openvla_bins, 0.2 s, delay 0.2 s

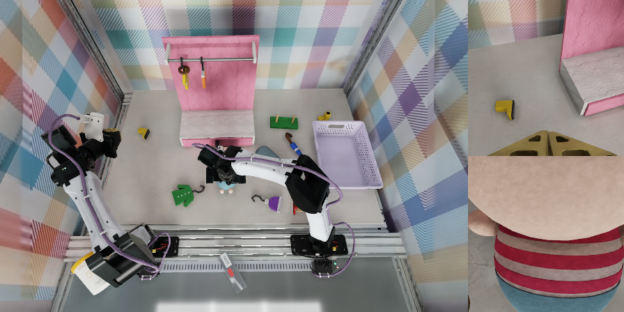R -34 86 965, -6 26 96, 100 0 7, 92. L -376 -76 784, 23 -55 80, 97 21 -14, 0. Camera 954, -1 -50 -87

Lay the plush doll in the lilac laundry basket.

128 129 133 127 131 127 255 128 128 128 128 128 128 0
